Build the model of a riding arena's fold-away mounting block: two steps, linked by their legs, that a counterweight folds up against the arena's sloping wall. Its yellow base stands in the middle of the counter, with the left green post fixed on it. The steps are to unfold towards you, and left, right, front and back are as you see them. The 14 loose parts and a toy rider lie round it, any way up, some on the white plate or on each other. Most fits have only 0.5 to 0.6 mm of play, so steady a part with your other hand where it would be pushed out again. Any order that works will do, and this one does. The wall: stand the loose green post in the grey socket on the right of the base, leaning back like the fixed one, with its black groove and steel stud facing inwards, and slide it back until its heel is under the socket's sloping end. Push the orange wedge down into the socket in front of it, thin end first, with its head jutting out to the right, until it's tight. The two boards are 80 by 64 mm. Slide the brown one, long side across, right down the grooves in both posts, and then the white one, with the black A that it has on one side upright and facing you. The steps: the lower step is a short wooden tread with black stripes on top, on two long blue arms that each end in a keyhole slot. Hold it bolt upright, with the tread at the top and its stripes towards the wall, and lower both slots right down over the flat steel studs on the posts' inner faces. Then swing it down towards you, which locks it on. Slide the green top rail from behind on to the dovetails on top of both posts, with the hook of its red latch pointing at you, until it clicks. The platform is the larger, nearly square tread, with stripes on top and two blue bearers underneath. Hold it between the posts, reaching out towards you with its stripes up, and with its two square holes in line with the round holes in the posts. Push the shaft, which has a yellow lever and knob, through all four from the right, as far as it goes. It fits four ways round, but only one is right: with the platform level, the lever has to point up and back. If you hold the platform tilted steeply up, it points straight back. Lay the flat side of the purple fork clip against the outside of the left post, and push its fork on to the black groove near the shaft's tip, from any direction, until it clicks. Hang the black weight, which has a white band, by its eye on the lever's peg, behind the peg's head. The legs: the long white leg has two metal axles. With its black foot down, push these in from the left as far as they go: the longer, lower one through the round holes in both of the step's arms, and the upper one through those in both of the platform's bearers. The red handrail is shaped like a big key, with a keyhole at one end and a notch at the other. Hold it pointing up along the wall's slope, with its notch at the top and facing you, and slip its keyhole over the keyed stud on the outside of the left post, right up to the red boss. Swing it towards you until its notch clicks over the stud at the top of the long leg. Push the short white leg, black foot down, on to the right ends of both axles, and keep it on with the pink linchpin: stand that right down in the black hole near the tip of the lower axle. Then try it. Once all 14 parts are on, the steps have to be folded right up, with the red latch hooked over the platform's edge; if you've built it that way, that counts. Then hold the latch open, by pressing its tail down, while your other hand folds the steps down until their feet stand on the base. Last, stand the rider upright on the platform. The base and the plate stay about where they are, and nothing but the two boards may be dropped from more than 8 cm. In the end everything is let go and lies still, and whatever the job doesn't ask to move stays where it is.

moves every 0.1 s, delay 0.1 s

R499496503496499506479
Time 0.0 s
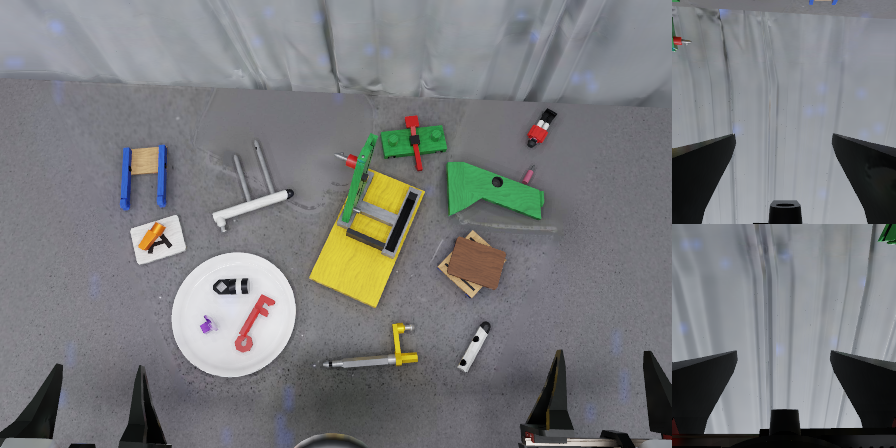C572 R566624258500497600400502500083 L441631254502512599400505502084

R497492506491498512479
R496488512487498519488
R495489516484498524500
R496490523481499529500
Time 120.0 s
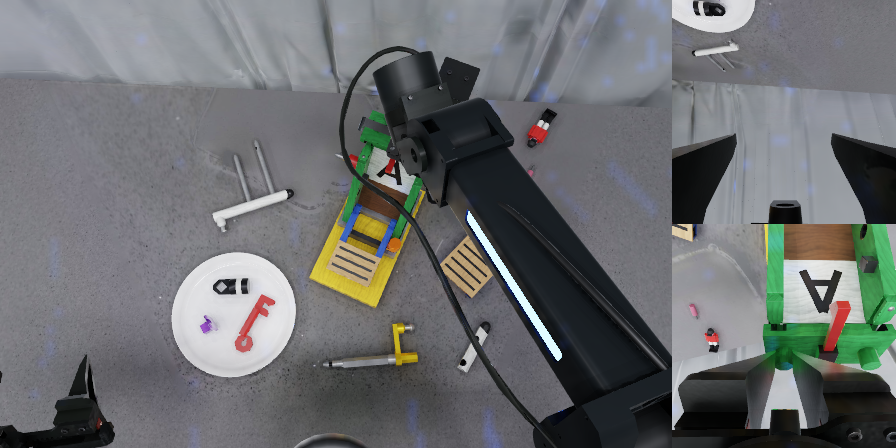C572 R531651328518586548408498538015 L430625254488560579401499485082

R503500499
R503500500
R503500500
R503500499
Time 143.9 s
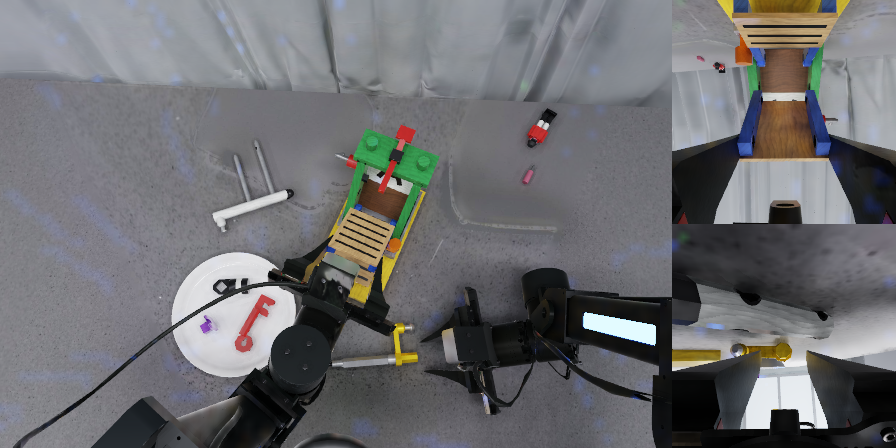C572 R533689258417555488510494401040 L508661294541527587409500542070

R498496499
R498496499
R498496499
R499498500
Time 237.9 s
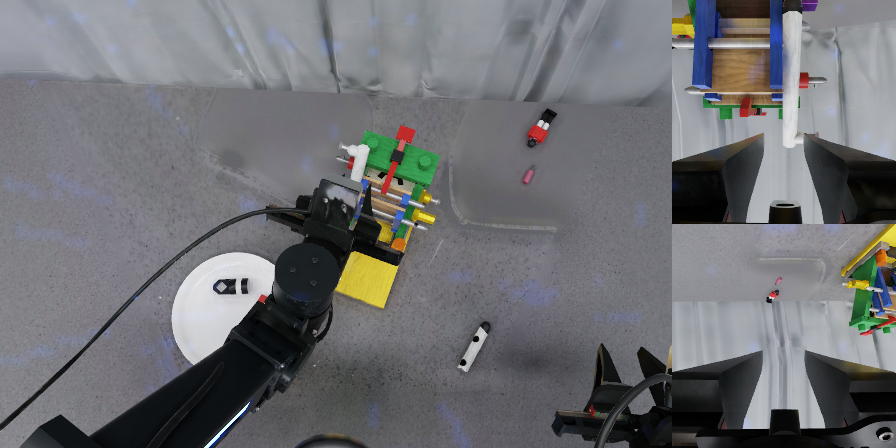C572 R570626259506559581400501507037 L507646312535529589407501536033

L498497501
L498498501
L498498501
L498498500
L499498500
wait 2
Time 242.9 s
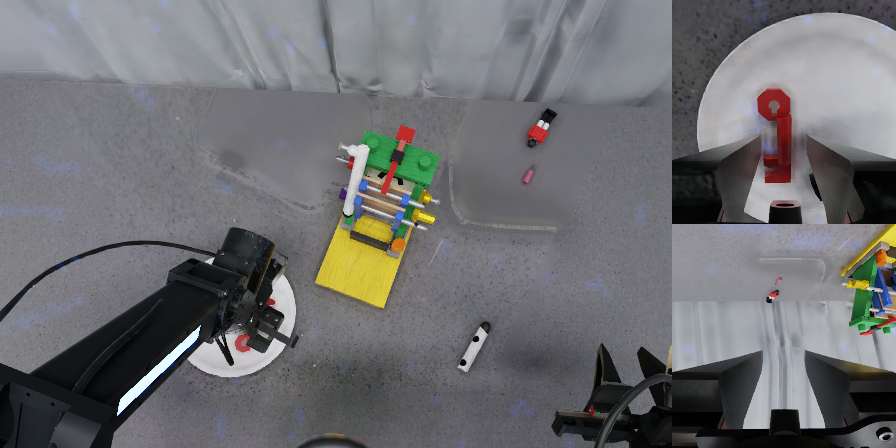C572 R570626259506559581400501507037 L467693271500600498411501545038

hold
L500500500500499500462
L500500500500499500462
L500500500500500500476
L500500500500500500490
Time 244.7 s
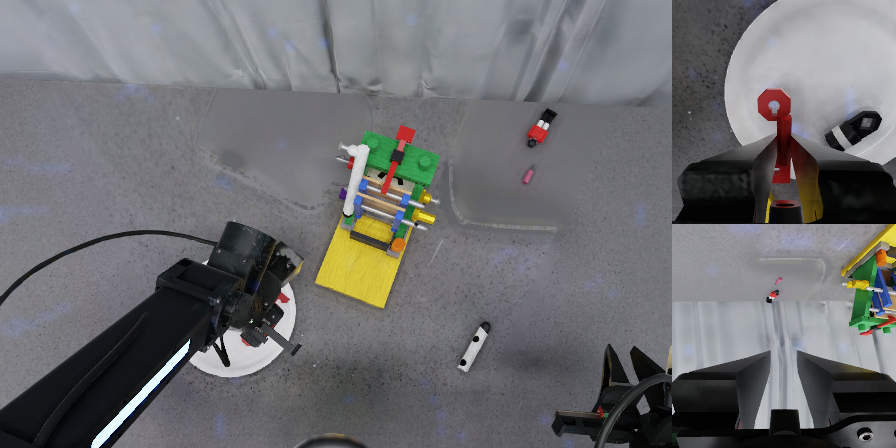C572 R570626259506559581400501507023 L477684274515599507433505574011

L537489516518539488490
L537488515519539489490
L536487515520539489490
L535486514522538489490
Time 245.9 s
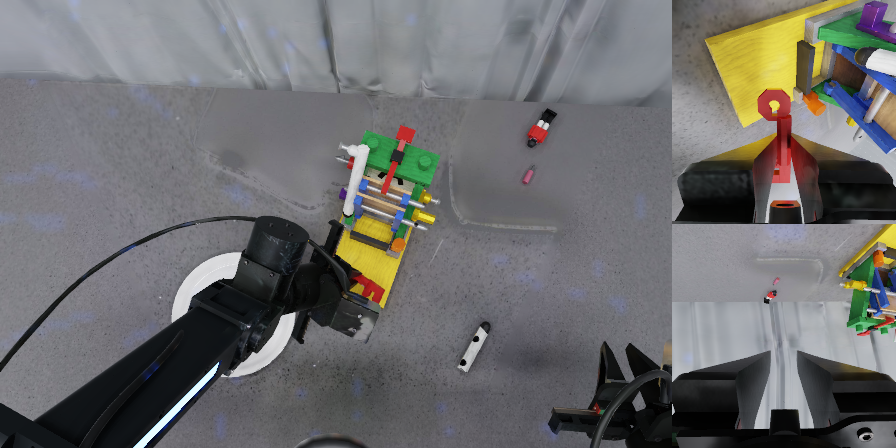C572 R568628261503560580400499504023 L511672287566570528539437567011

R472522525496493509500 L528482503533530494490
R464527526495492511500 L527482502534528494490
R458531526494491511500 L526482501535527494490
R455534521494491511500 L524482500536526494490
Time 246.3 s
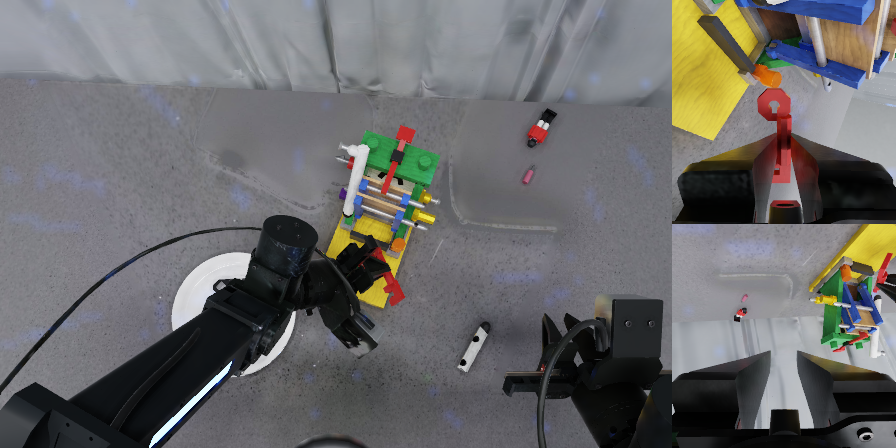C572 R555638270488567573401488494023 L521667288579555527551416520011

R455535517494492511500 L523482499536525494490
R459532511494493510500 L520483498534522494490
R463529508494494509500 L518485497533520494490
R469525505495495507500 L515487497528516495490
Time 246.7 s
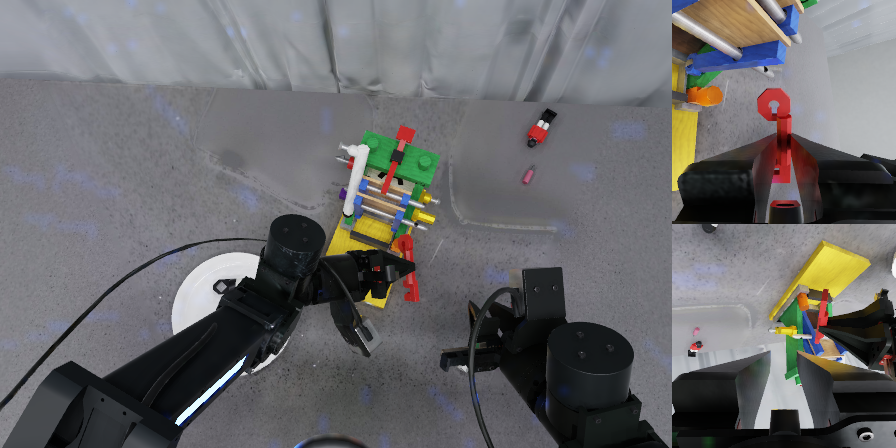C572 R539652274473571565404476486023 L528662288589539523545416470011

R474523504496496505500 L512489497525513496490
R482518506498498503500 L509491498519510496490
R489515510 L507493498516508497490
R495508507 L504495499509505498490
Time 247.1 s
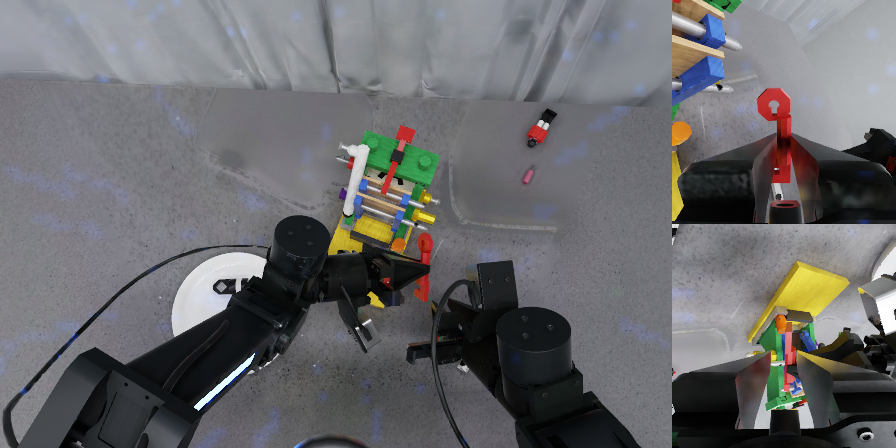C572 R532659275468573560405472484023 L532659287593531519536425445011

R498503504 L502497499505503499490
R499500502
hold
hold
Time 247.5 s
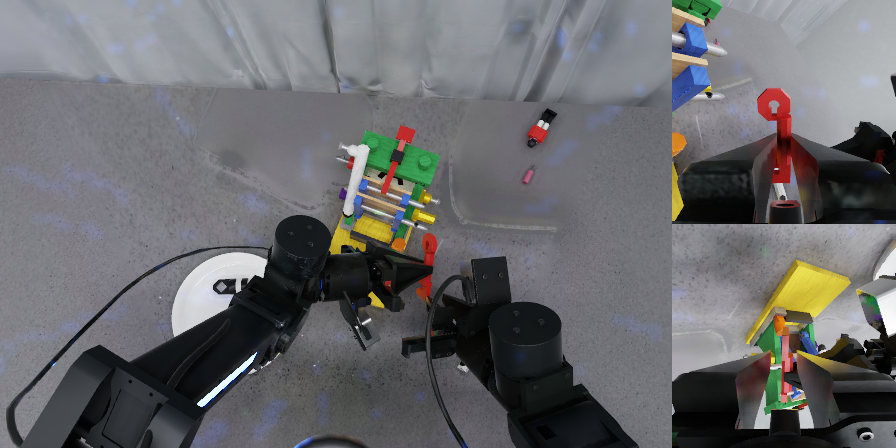C572 R532660276468572561406472483023 L532659286594530518535427441011

hold
hold
hold
hold
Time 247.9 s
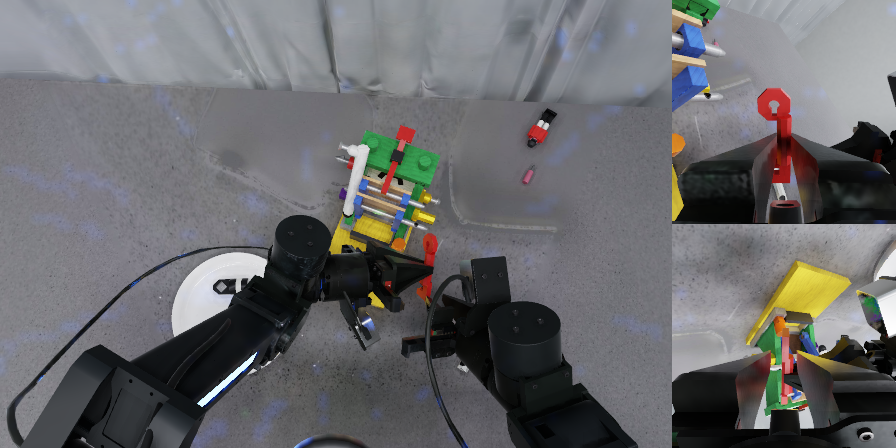C572 R532660276468573561406472484023 L532658286594529518534427441011

hold
R497505503
R495508506500500501500
R495509507500500502500
R496507506
R496505505
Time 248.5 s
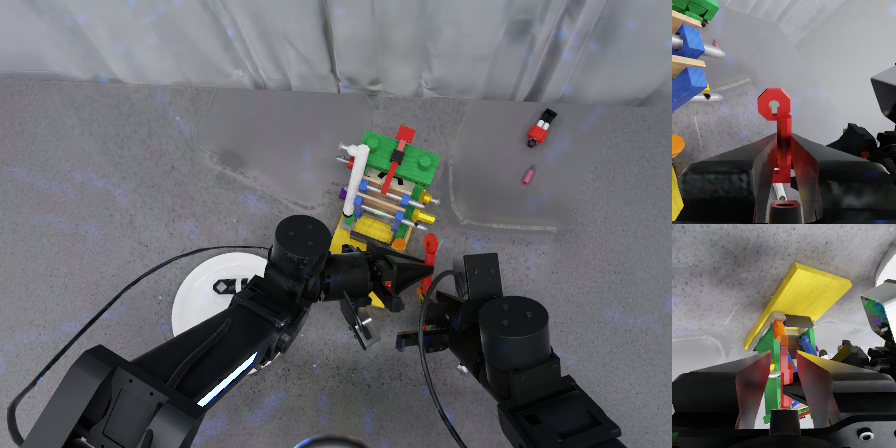C572 R530664278467573560406471484023 L532658286594529518534427441011

R496504504
R497504504
R497505504
R498505504
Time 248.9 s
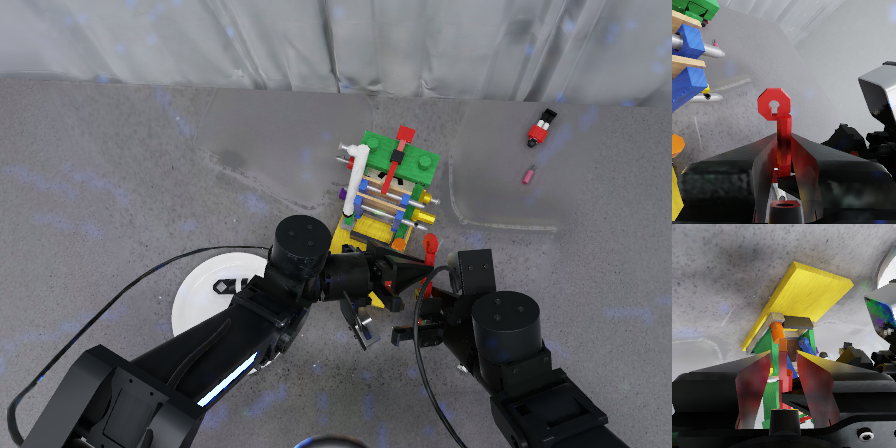C572 R529665280467572560406470484023 L532658286594529518534427441011

R499502503
hold
hold
hold
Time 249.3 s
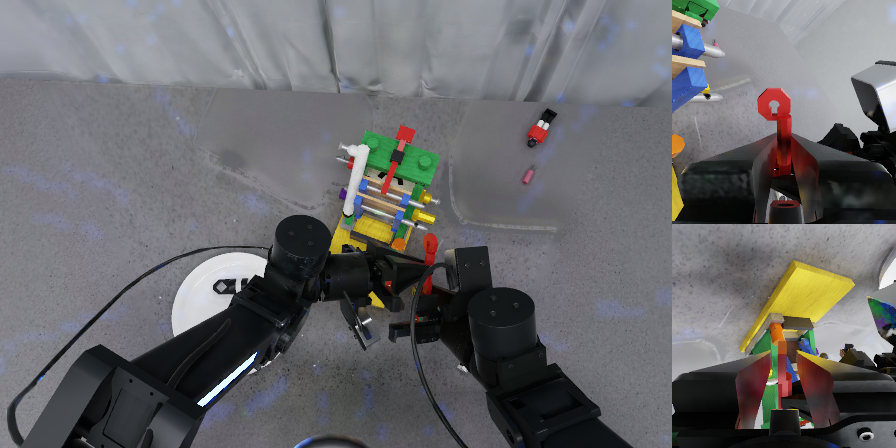C572 R529666281467572561406470484023 L532658286594529518534427441011

hold
R500501500499500501477
R500501500499500501477
R500500499500499501490
R499500499500499501494
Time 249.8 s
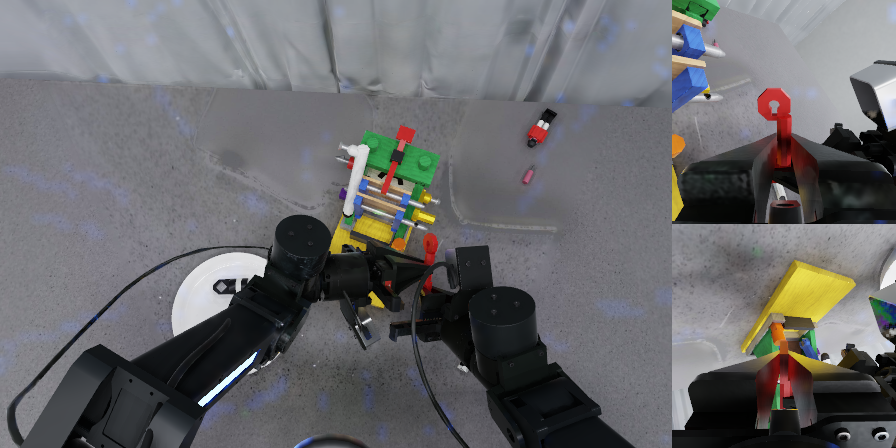C572 R529666281467572561406470484006 L532659286594529518534427441011

R499500499500499501494
R498500499500499501494
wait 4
L500500500499500500515
L500499500500500500515
L500500500500500500512
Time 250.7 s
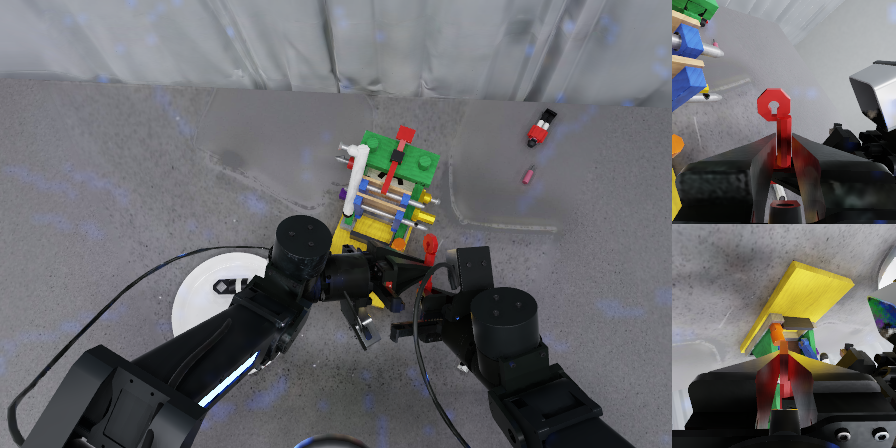C572 R528666280463572559407467482006 L533658286594529517534427441023

R504500502500502498494
R504501502500502498494
R503501501
R502500501
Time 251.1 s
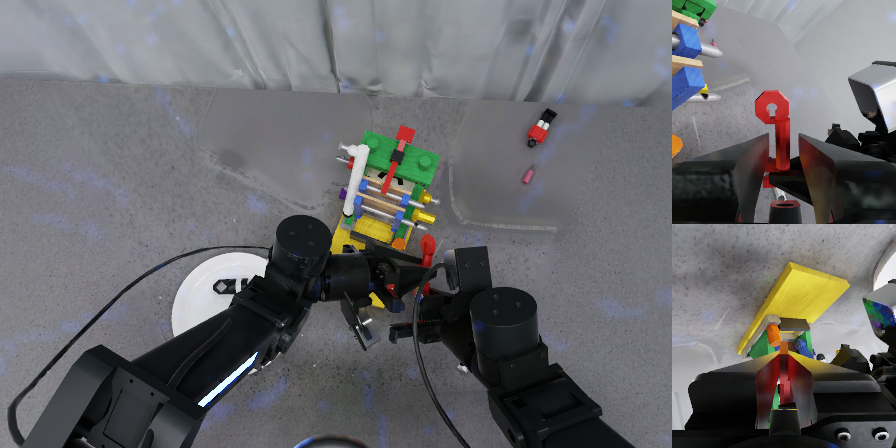C572 R528666280465572560407468483006 L533658286594529517534427441025

hold
hold
L492498499
L485496498
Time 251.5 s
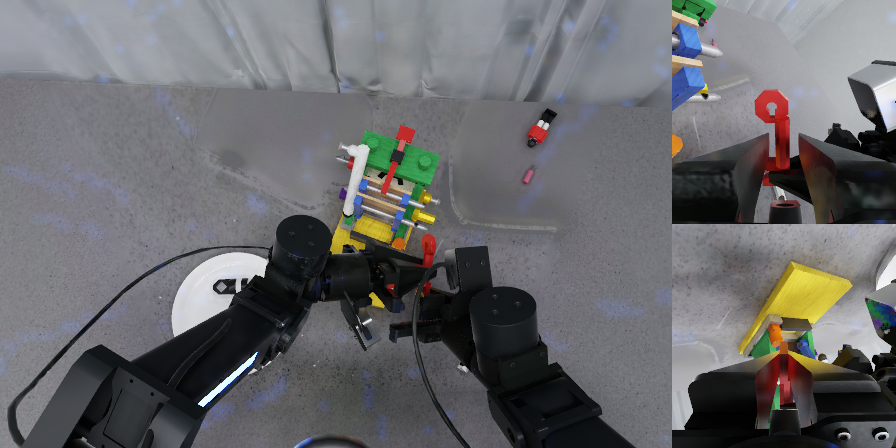C572 R528666280465572560407469483006 L532659286594529518534427441025

L482494498
L486493498
L489495497
L491496497
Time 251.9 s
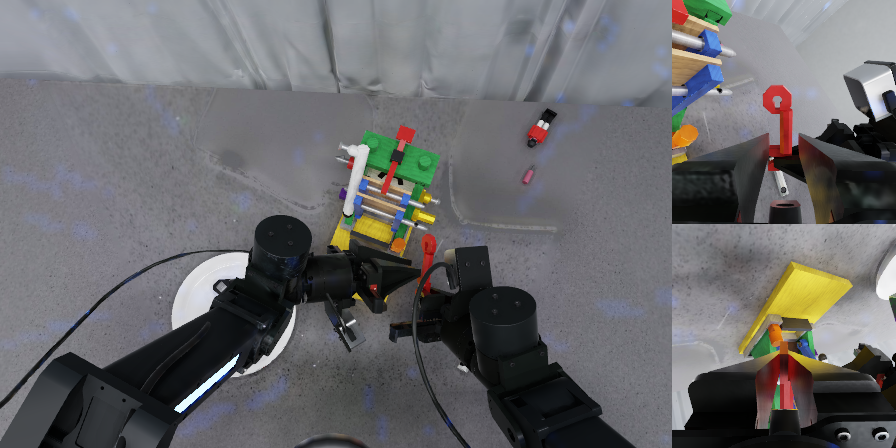C572 R528666281465572560406469483006 L526657286594529519535427441025

L491496497
L492496497
L492496497
L492496497
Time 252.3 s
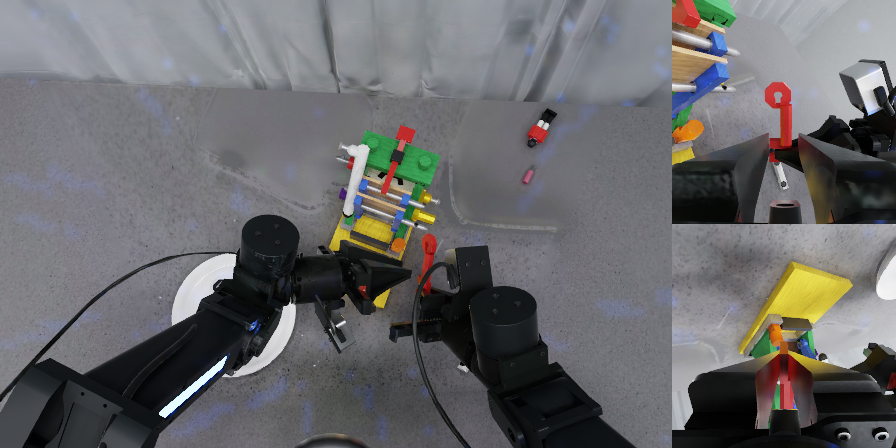C572 R528666281465572560406469483006 L523656285594529519535427441025

L495497497
L498497498
L499498498
L499498498
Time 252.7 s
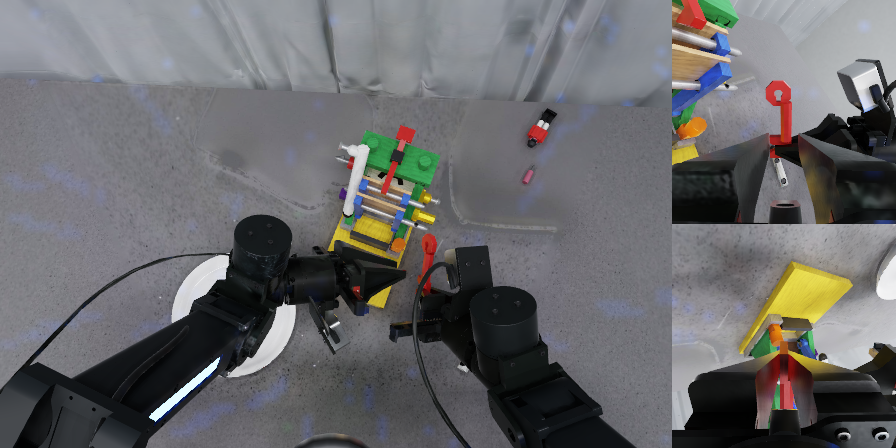C572 R528666281465572560406469483006 L522656285594529518535427441025

L499498498
L499498498
hold
hold
hold
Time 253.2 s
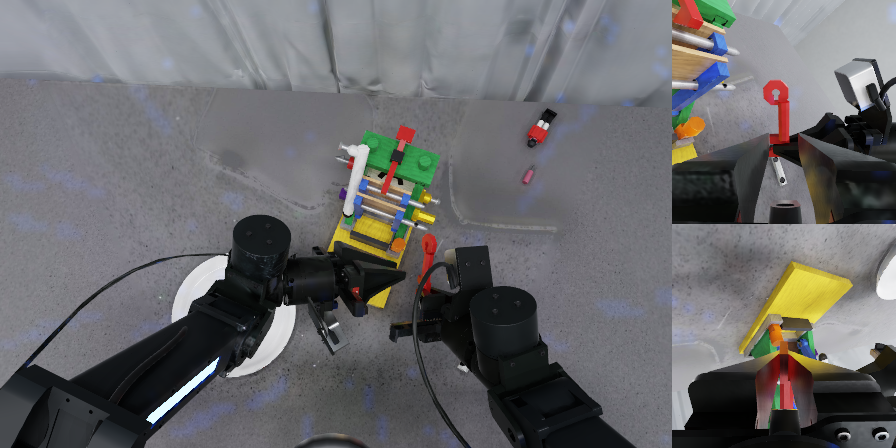C572 R528666281465572560406469483006 L522655284594529518534427441025

hold
R499487500503500501494 L501509503494496503519
R497474500506500503494 L502519505488493507519
R492462500506498508494 L498526510481488510511
R486458498504496511494 L495531512477485512500
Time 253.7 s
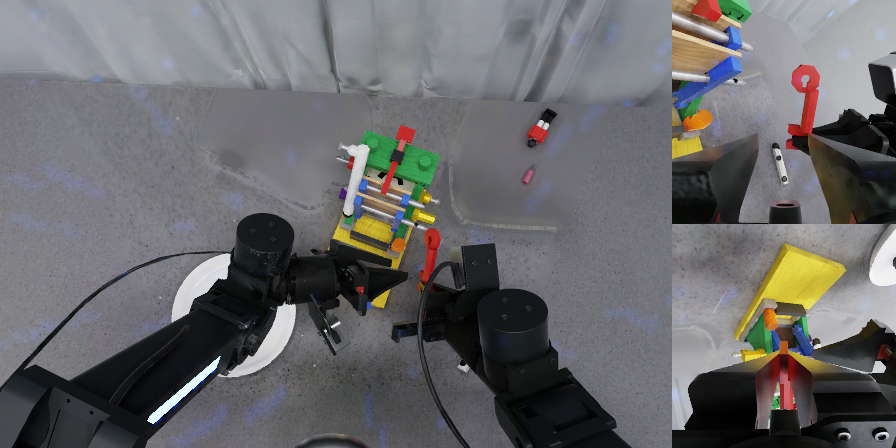C572 R528657281463567565408466481006 L522659286591537520542423452043

R475452496497493518494 L487531514472481511500
R467449495491490523494 L481529515469478510500
R463456492481488526494 L476525513467477507500
R462464490474487526494 L473522511467477505500
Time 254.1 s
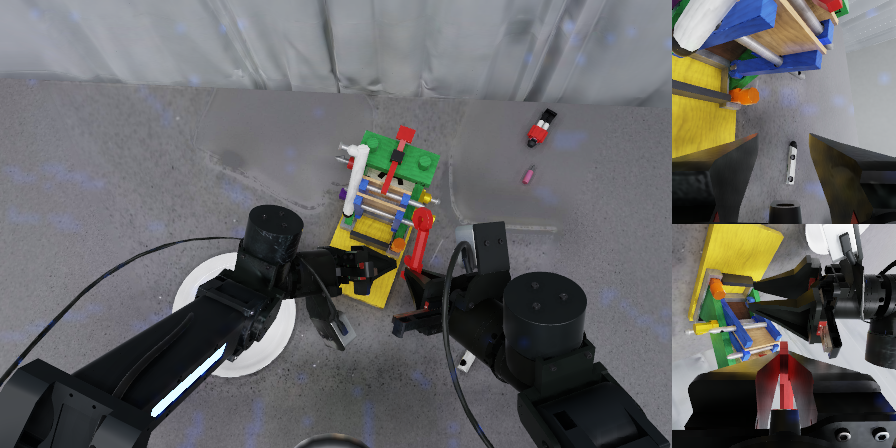C572 R516636281437558551425439477006 L515669291579556525558419498043

R466479490469488524494 L475513507466480503500
R469489490467489522494 L478506503465483501500
R476503493467492517494 L481497497462486499500
R480511496469494514494 L483493490460488497500
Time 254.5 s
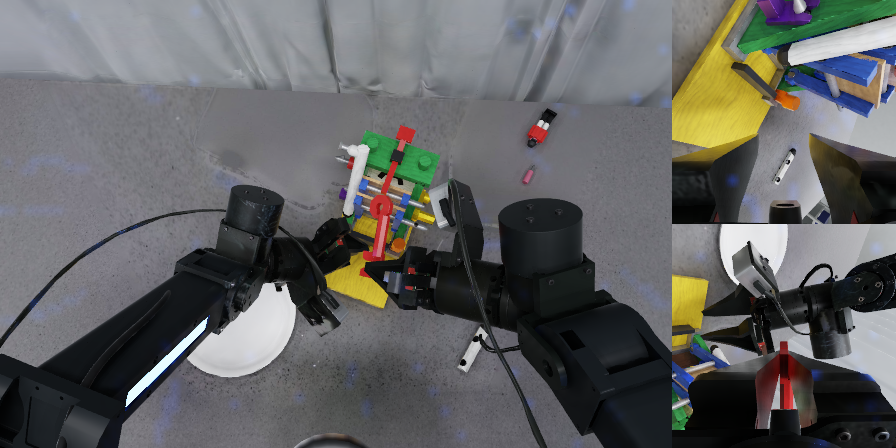C572 R506632280420556523442419495007 L507670293575564518555426538043

R487521498474496510494 L484488486459488496500
R491525499479497507494 L485485484458487496500
R494523499485498504494 L485479483458486497500
R496520499490499502494 L485475483458486497500
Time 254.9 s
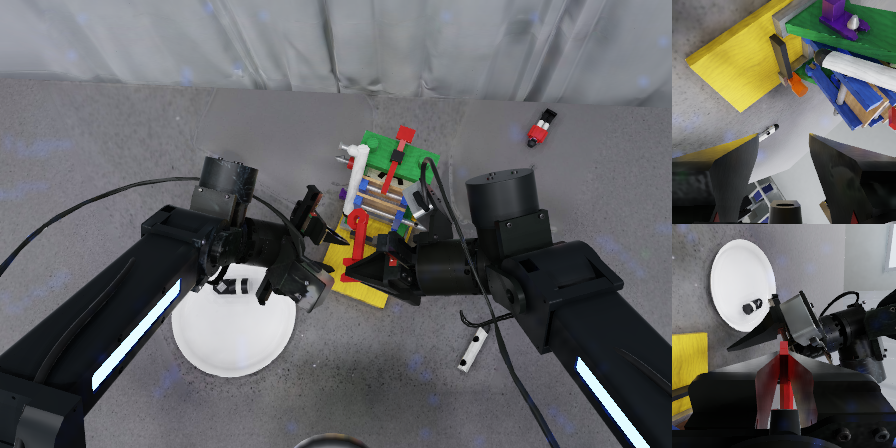C572 R503642280416554505447417517007 L501662290577564500541450576043

R498510498495499502494 L486471483459486496500
R498502498 L487468483460486496500
R498498499 L489469484463487496500
R498498499 L491469486466488496500
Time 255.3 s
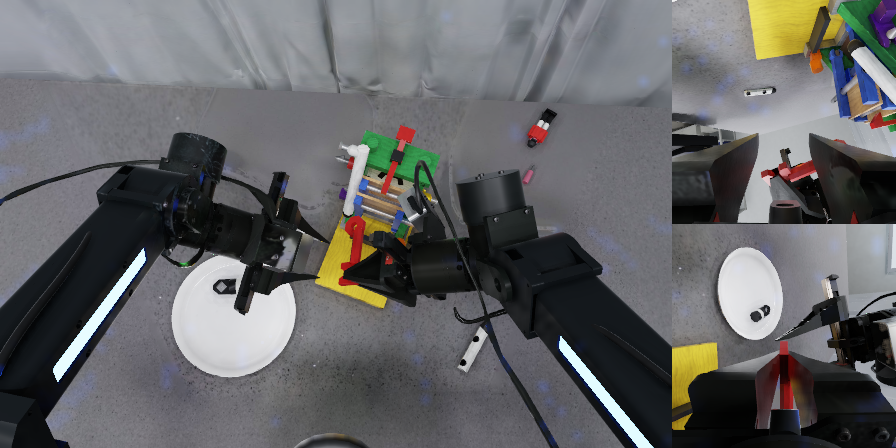C572 R502645280416554503447417520007 L495649285582555485522493597043

R498499499 L495475488472490497500
R498499499 L500479489476492497500
L508491491485496497500
L514499494492498498500
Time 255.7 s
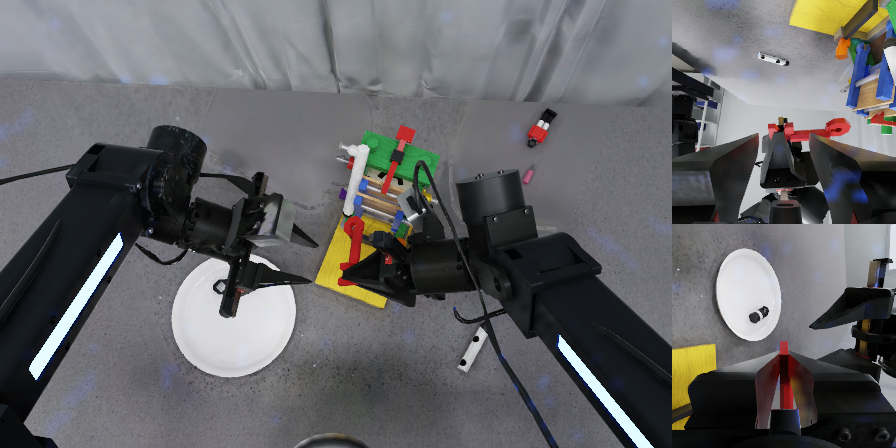C572 R502645280415553502448417520007 L495642282585548481514515598043

L511503497497499499500
L506500498
L502498500
L501497501
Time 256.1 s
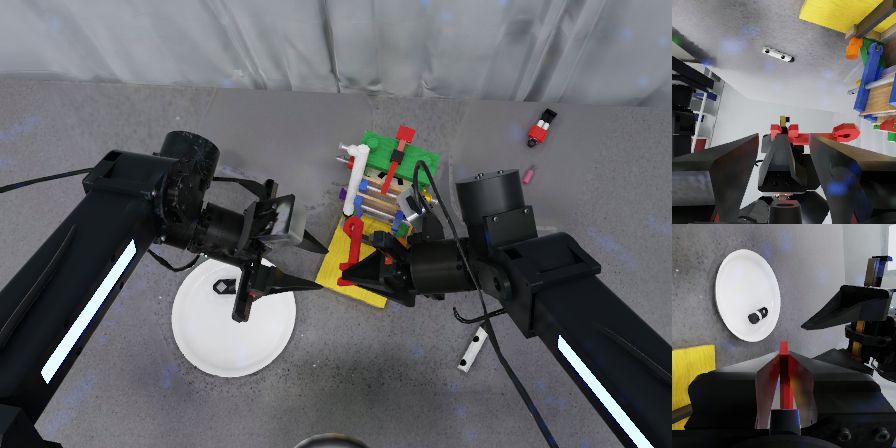C572 R502645280415553502449417520007 L498644281586548480513518598043

L501498500
L501498500
hold
hold
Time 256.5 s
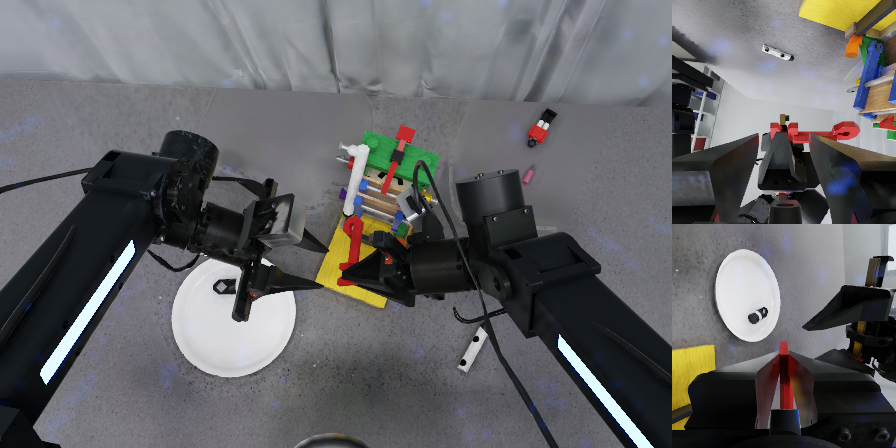C572 R502644280415553502449417520007 L498643281586547480513518598043

hold
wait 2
L505503499
L509505498
L511506498
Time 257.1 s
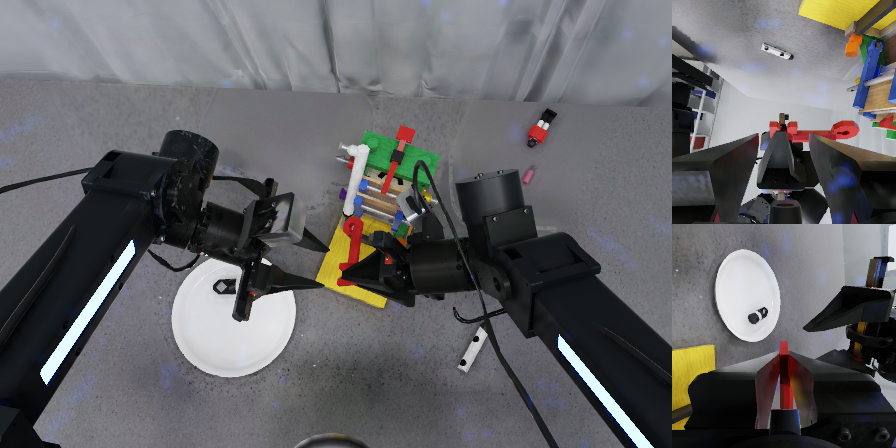C572 R502644280415553502449417520007 L499644281586547480513518597043

L510504498
L507502499
L507503499
L507503499
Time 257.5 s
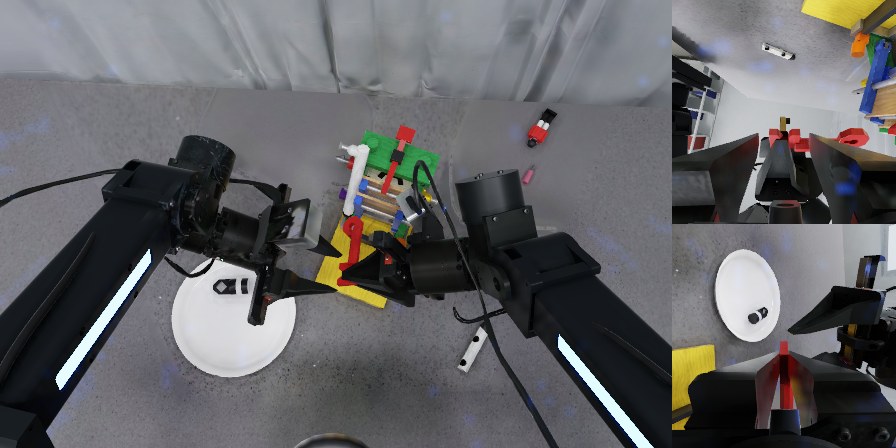C572 R502644280415553502449417520007 L502645280586547480513518597043

L507504499
L506503499
L503502500
hold
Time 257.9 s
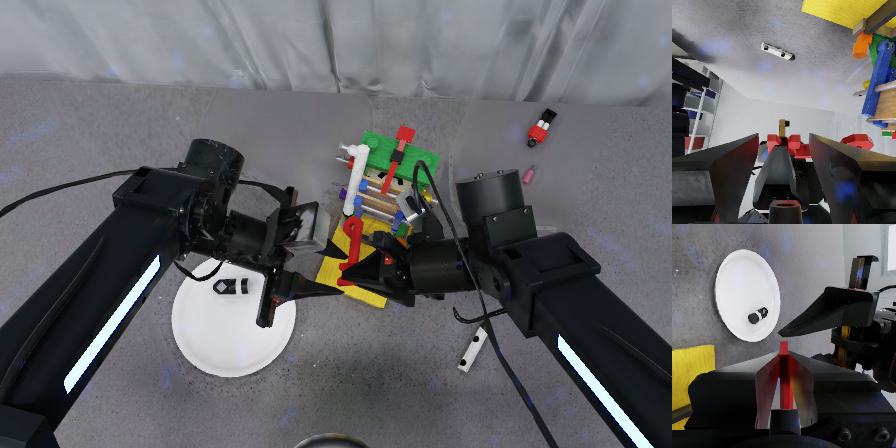C572 R502644280415553502449417520007 L504646280586547480513519597043

hold
hold
hold
L500500500502500500460
L500500500501500500460
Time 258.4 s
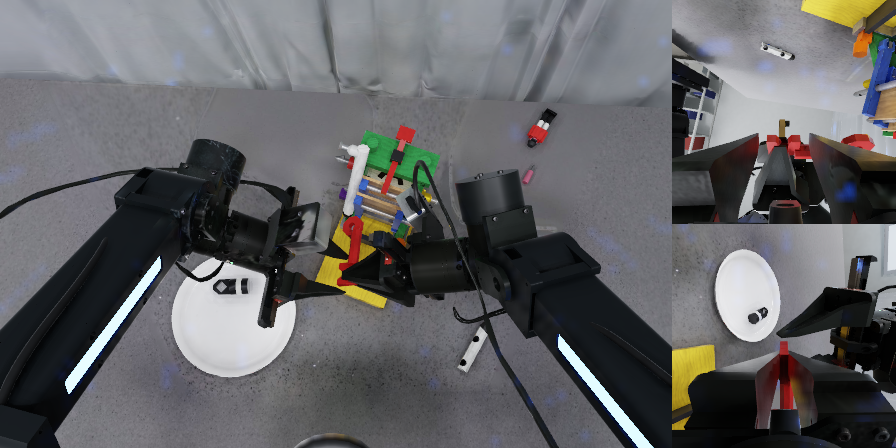C572 R502644280415553502449417520007 L504646280586547480513518598030

L500500500501500501471
L500500500501500500474
L500500501500500500474
L500500501500500500474
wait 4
R501500499500500499515
R501500499500500499515
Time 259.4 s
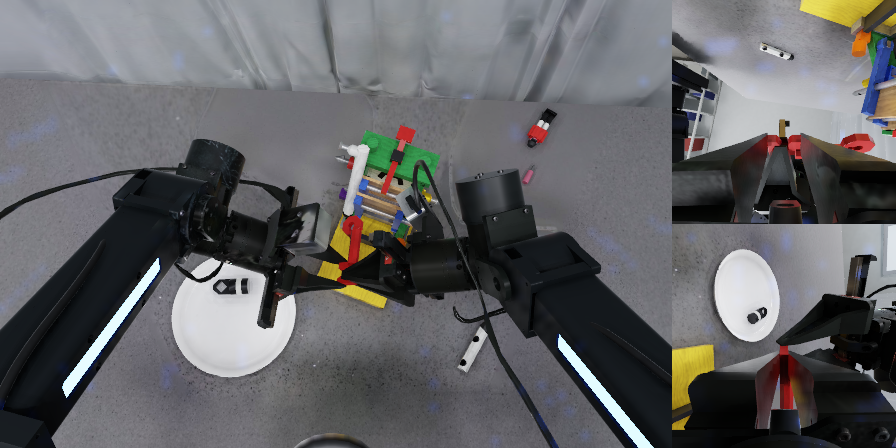C572 R502644280415553502449417520013 L504646280586547481513517598027

R501501500499501499512
hold
hold
hold
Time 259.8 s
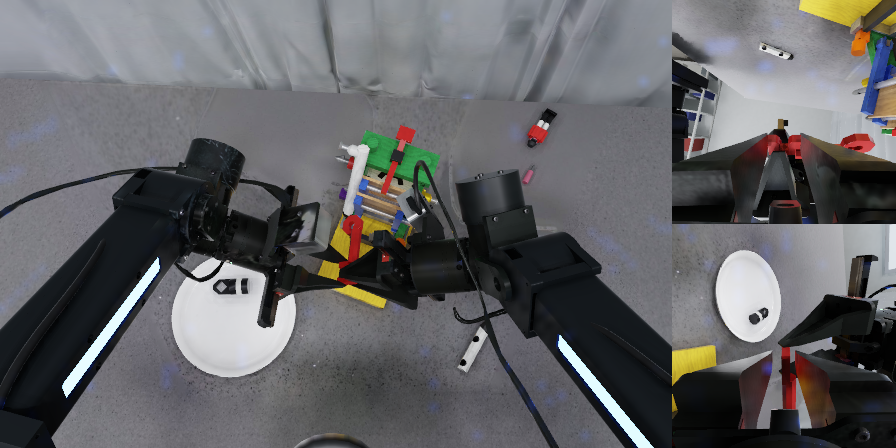C572 R502645280415553502448417521020 L504646280586547481513517598027

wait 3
R511493499
R522486499
R526483498
R523485496
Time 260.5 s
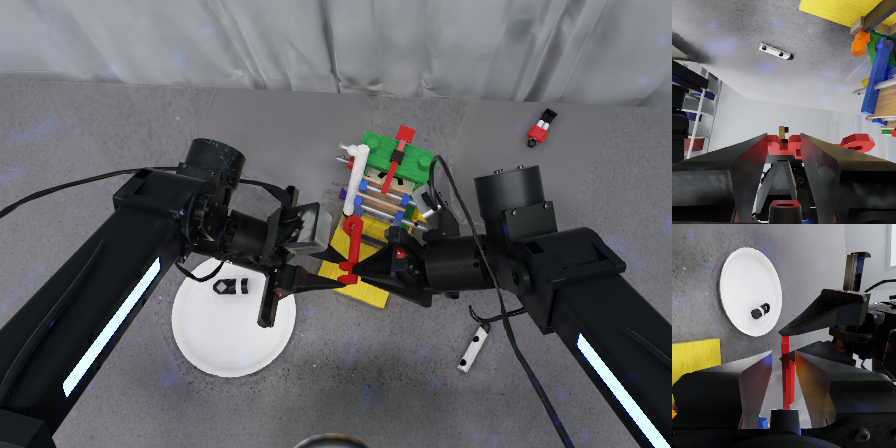C572 R508641281416554504448418521020 L504646280586547481513517598028

R512491495
R504496497
R499498498
R499498499
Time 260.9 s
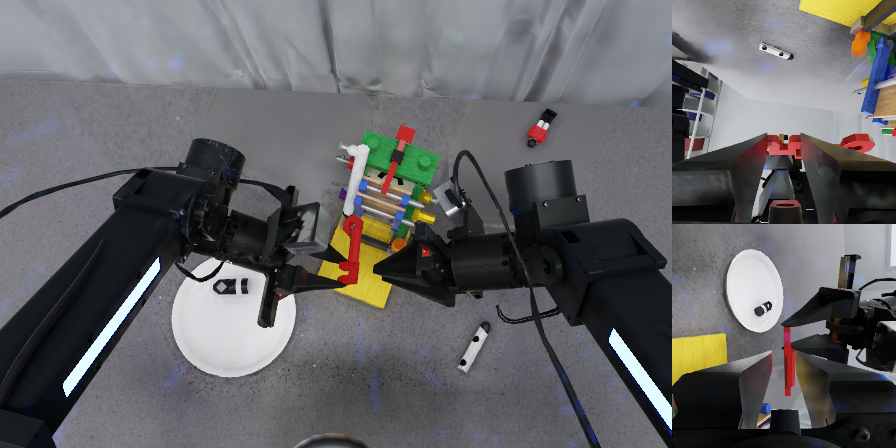C572 R512639280416554503447418521020 L504646280586547481513517598028

R499498499
R499498498
hold
hold
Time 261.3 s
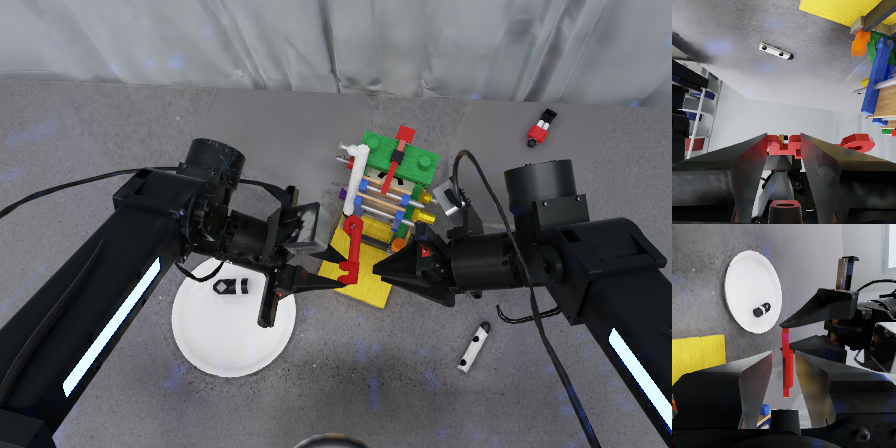C572 R511638280416554502448417521020 L504646280586547481513517598028

hold
hold
R509497498506501496500 L501490508497495500490
R518493496512502492500 L501479516493490500490
R529491495518504485500 L502466527488484498490
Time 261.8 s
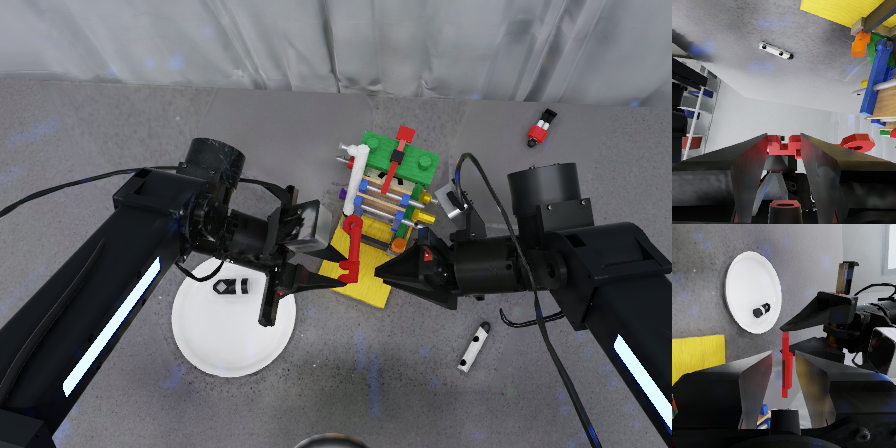C572 R514636278417556506446418516020 L504645282587547482508522597027

R535491494521505481500 L501457534484481496490
R543491492525507477500 L500455540477477495490
R549490490527508475500 L500456542472476494490
R553490488527510472500 L499465542468476493490
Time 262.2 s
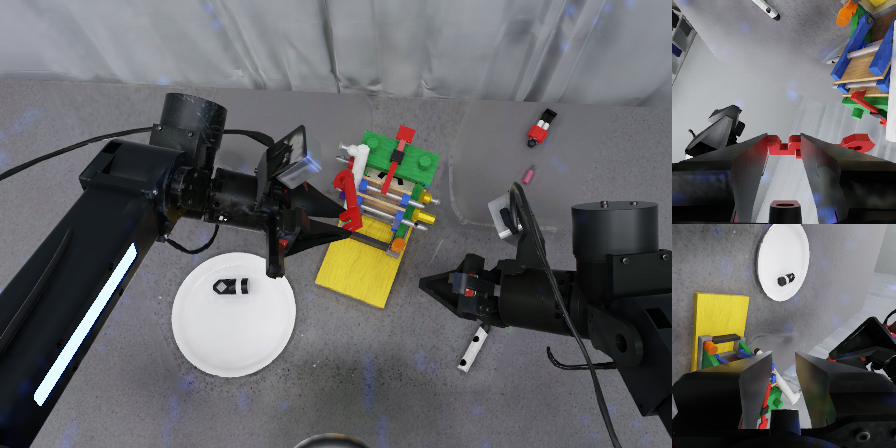C572 R529631274434568532428431497020 L505629296592538496485545588028

R556491487526511471500 L498474542465478492490
R557492484524512470500 L496487541463480492490
R557492483522513470500 L496494540463482492490
R553492483519513471500 L495504539463484492490
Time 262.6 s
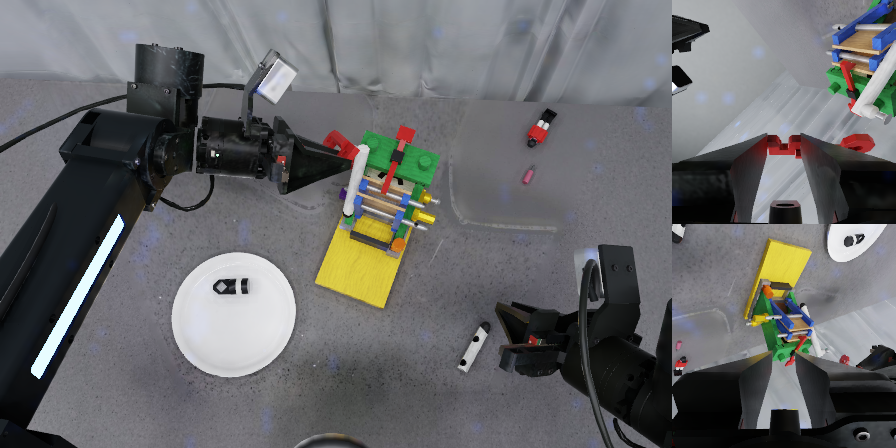C572 R549628267465571561408462491020 L503623311596528505474580553027

R549492483517513473500 L495510538463485492490
R542494484514512477500 L494520536463486492490
R538494486512511481500 L493525535463488492490
R530494489509509485500 L493529531466490493490
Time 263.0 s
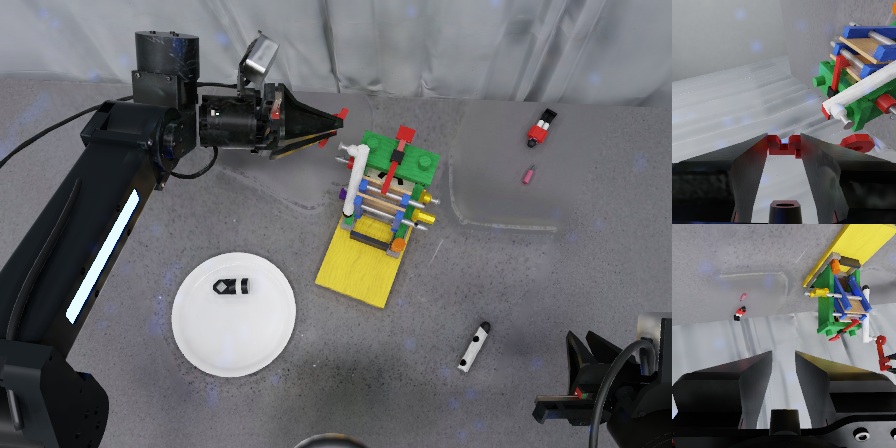C572 R564627261494564577401490500020 L501631323597521509479598506027

R524494491507508488500 L493531527469491494490
R514496495505505492500 L495528521475492495490
R508497499503504496500 L497524517480493496490
R504496501502502499500 L504513510488496497490
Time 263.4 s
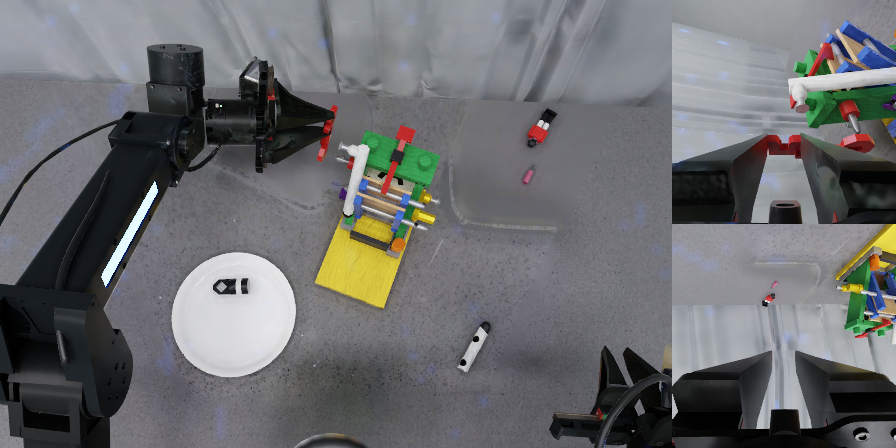C572 R569627259504560580400500505020 L499643330598517511487594468027

R503496502 L510505504495498499490
R503496501 L508499502
R502496501 L505499502
R501497501 L501499504502498501490
